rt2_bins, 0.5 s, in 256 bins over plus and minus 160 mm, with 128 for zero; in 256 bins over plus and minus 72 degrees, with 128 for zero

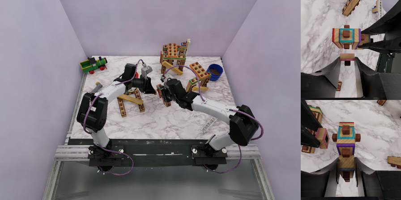R 321 -48 143, 70 35 -62, 48 -88 5, 31. L 343 28 156, 19 -89 -42, -77 -40 50, 31. Camera -161 69 939, 48 -3 -87, -1 -100 2

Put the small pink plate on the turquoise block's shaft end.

0 128 129 130 129 128 128 255 128 127 127 128 128 128 255
